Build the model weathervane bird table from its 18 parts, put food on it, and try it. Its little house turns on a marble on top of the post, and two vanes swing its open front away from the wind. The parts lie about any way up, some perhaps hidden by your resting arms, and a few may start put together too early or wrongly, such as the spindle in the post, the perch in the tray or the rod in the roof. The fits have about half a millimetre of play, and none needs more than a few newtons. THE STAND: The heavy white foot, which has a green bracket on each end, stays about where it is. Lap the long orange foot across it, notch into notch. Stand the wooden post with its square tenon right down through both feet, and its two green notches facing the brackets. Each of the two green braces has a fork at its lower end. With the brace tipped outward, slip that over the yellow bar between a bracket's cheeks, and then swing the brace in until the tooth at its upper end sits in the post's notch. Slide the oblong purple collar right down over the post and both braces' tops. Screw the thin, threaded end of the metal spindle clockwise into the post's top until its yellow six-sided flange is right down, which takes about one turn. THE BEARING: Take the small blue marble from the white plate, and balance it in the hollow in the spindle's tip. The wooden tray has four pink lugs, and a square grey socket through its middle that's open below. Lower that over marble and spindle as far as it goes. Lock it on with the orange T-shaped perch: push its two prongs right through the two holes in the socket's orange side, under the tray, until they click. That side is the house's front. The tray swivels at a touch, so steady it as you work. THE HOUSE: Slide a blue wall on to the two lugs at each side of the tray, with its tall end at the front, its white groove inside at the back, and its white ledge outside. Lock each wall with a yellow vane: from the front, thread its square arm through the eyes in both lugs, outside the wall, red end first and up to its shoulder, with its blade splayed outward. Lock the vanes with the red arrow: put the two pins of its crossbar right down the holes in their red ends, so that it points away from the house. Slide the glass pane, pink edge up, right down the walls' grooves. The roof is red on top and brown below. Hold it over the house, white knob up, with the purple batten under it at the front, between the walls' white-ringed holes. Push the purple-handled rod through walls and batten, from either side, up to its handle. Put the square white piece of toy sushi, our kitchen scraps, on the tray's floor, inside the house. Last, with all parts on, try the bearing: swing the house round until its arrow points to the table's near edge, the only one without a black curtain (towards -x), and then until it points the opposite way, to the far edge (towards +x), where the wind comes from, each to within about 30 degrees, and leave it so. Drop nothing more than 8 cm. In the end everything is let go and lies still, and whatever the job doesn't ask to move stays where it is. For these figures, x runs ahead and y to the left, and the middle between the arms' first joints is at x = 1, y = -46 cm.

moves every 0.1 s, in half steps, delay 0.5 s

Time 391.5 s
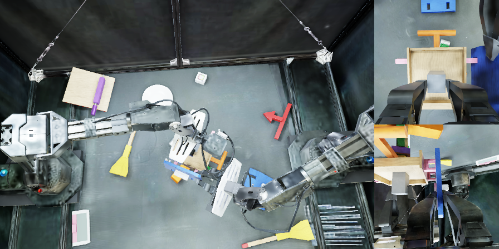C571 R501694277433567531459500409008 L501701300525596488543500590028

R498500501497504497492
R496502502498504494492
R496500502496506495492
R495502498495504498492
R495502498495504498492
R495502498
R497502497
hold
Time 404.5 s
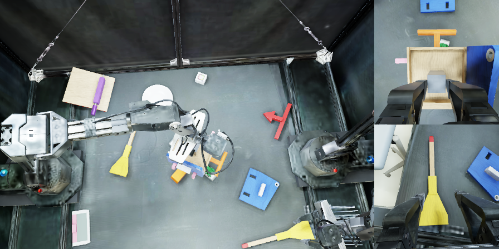C571 R582728236431571484476499597049 L501701300524596488544500590028

R502510506
R502508506
R503508507
R502508506
R502508506
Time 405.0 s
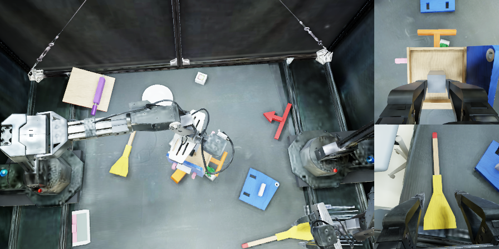C571 R581731235432571482475501597049 L501701300524596488544500590028

R502506506
R502506506
R502506506
R503506507
R502506506
R502508506
R503508507
R502506506
R503506507
R503508507
R501508508
R502506506
R502506506
R502508506
R502506506
R503508507
R502506506
R502506506
R494518502
R485530500
R477544501
R474548500
R474546500
R477542501
R482532503
R488524503
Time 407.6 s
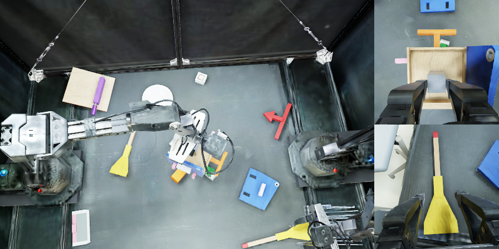C571 R579735234431571482476501597049 L501701300524596488544500590028

R493518503
R497516503
R500512504
R504508505
R504506505
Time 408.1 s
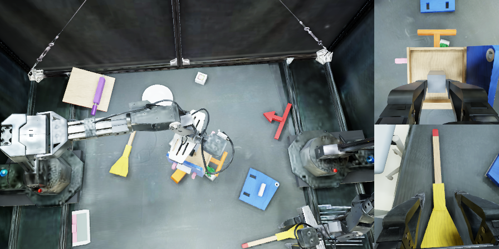C571 R573742233431571482476500597049 L501701300524596488544500590028

R504506505
R504506505
R506506504
R505508507
R504506505
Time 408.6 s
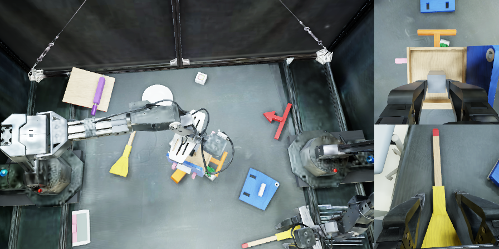C571 R572743233431571482475500597049 L501701300524596488544500590028

R504506505502500499460
R506506504502500499460
R505506507502500499464
R505506507504500498481
R505506507504500498481
R504506505502500499481
R504506505
R504506505
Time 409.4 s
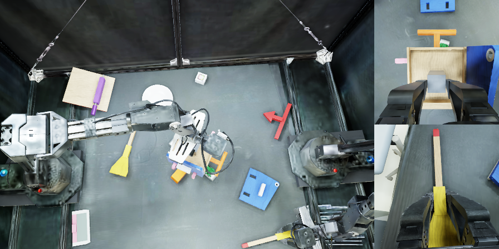C571 R572743232431570482475500597019 L501701300524596488544500590028

R504506505
R504506505
R504506505
R504506505
R505506507
R504506505
R503494507
R503480507
R500456506505500502490
R495434504505502507490
R479432513523508519490
R467438520540514529490
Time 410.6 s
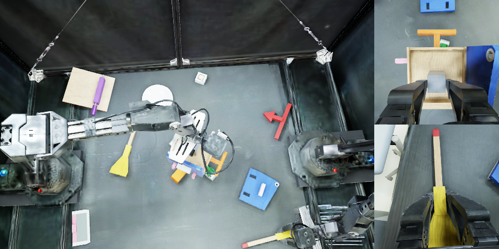C571 R572743233431571483476500597019 L501701300524596488544500590028

R462444529554520532490
R458448535565524532490
R456450535570528523490
R454452541572534518490
R454454541571538510490
